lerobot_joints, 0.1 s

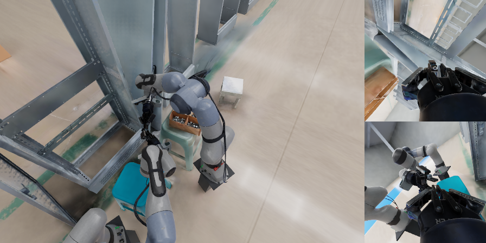R joints 15 27 -9 -105 51 64 65, 375 -117 253, -79 59 -17, 57 62 -54, 11. L joints 26 -69 -92 -139 32 166 -54, 354 -102 250, 98 -5 -21, 20 51 84, 38. Camera -227 20 1208, 44 -31 -84, -58 -82 0
{"right_j1.pos": 15.5, "right_j2.pos": 27.1, "right_j3.pos": -8.8, "right_j4.pos": -105.4, "right_j5.pos": 50.9, "right_j6.pos": 64.0, "right_j7.pos": 65.5, "right_grip.pos": 12, "left_j1.pos": 26.5, "left_j2.pos": -69.3, "left_j3.pos": -92.0, "left_j4.pos": -138.7, "left_j5.pos": 32.2, "left_j6.pos": 165.8, "left_j7.pos": -54.3, "left_grip.pos": 43}

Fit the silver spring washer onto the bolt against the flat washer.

{"right_j1.pos": 15.8, "right_j2.pos": 26.3, "right_j3.pos": -8.7, "right_j4.pos": -106.2, "right_j5.pos": 50.6, "right_j6.pos": 64.7, "right_j7.pos": 65.0, "right_grip.pos": 0, "left_j1.pos": 26.5, "left_j2.pos": -69.3, "left_j3.pos": -92.0, "left_j4.pos": -138.7, "left_j5.pos": 32.2, "left_j6.pos": 165.8, "left_j7.pos": -54.3, "left_grip.pos": 44}
